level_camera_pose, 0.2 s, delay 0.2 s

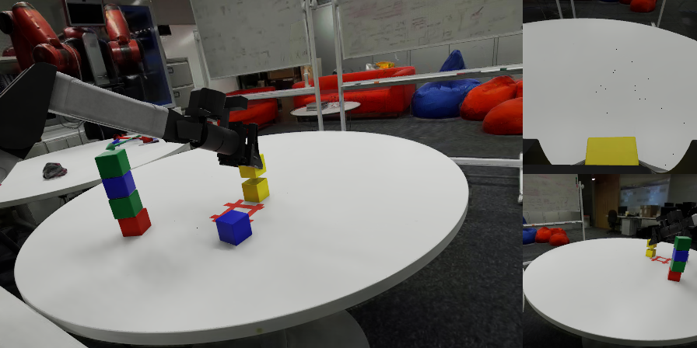R -66 237 770, 49 44 75, 83 0 -55, 47. Camera 328, -5 32 95, 99 16 0
R484559443549544575583500445047

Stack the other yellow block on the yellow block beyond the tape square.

R483564443549547574583500444002
